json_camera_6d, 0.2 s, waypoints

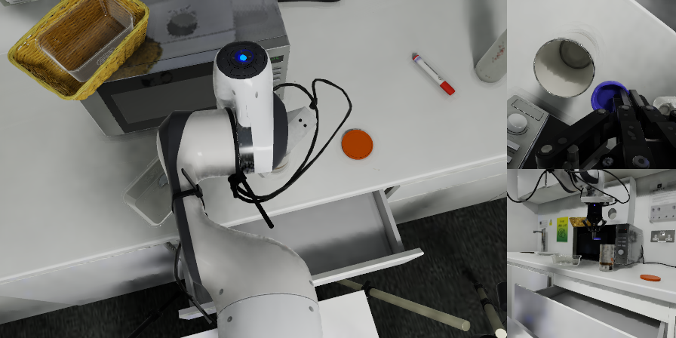R -14 -42 947, 0 32 95, -68 70 -23, 6. Camera 1050, 0 -32 -95
{"arm": {"position": [-0.014, -0.042, 0.947], "rotation": [0.735, 0.643, -0.216, -0.679, 0.697, -0.231], "gripper": 0.006}}

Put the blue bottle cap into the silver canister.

{"arm": {"position": [0.010, -0.063, 0.940], "rotation": [0.752, 0.624, -0.213, -0.659, 0.711, -0.244], "gripper": 0.000}}
